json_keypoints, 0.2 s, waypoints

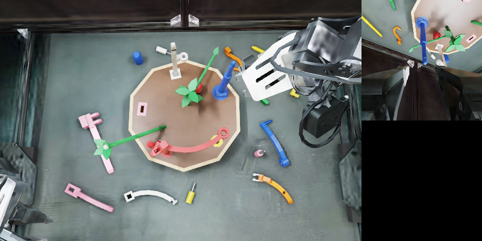R 199 -117 267, 29 24 -93, -52 85 6, 35. L -76 248 212, -20 -46 -87, 93 -37 -1, 24. Camera 2 5 718, 22 1 -98, -1 -100 -1
{"right": {"points": [163.7, -145.8, 377.6, 213.3, -140.6, 265.0, 184.6, -93.4, 268.1]}, "left": {"points": [-52.3, 303.1, 316.1, -55.7, 240.0, 211.7, -96.2, 256.3, 212.3]}}

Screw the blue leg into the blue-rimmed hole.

{"right": {"points": [188.5, -121.0, 384.6, 226.8, -126.1, 267.6, 193.0, -81.3, 268.1]}, "left": {"points": [-52.3, 303.2, 316.0, -55.4, 239.9, 211.7, -96.6, 256.4, 212.4]}}
